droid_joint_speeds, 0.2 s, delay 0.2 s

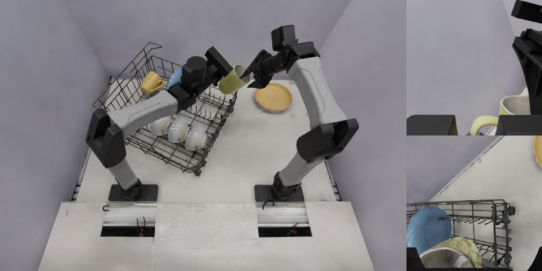R joints 12 95 106 -64 -14 51, 362 -151 294, 52 36 -78, -39 -71 -58, 45. L joints -46 96 81 13 -7 25, 404 -55 330, 78 -62 -4, -58 -69 -43, 8. Camera -191 10 855, 49 0 -87, 0 -100 0

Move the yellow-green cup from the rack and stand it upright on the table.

[0.00, 0.00, 0.00, 0.00, 0.00, -0.01, 0.44, 0.00, 0.00, 0.00, 0.00, 0.00, 0.00, 1.00]
